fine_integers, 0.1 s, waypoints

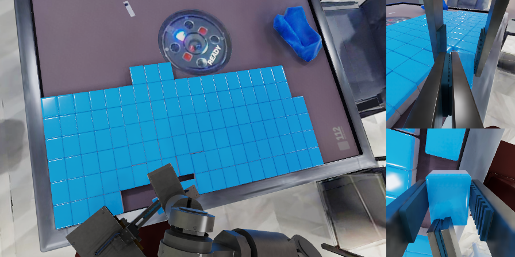R 337 -88 64, 0 0 -100, -96 -28 0, 36. L 331 -55 77, 49 -82 -29, -86 -51 0, 0. Camera 386 -45 653, 18 -21 -96, -18 -97 18
33668,-8775,6447,-25166,18804,3,3572,33133,-5536,7687,18580,-10582,13726,0

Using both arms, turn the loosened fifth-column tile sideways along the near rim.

32954,-8784,6386,-22836,21571,0,0,33105,-5518,7594,18595,-10562,13686,0
